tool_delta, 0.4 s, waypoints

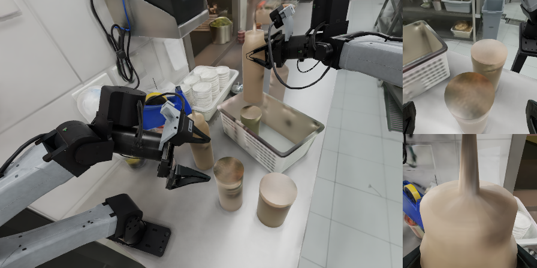R 123 251 564, -84 17 52, 53 2 85, 62. L -43 322 245, 89 45 -1, -4 4 -100, 97. Camera 549, -11 71 69, 99 15 0

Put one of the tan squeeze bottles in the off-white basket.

R513496496500502497460 L490498507500497496501
